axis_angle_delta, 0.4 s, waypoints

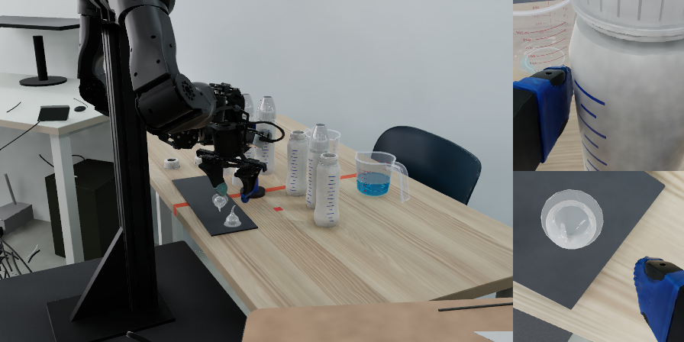R 163 -152 71, 12 6 -99, 47 -88 1, 49. L 324 31 133, 99 -14 -8, -15 -99 -5, 47. Camera -270 -1127 508, 42 84 -34, 90 -45 0

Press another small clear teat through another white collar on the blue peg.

right position: 0.2 0.2 0.1; rotation: 0.70 -0.62 0.35 0.8; gripper: 4.8
left position: 4.4 -0.6 -3.0; rotation: -0.90 -0.35 0.26 1.6; gripper: 2.8
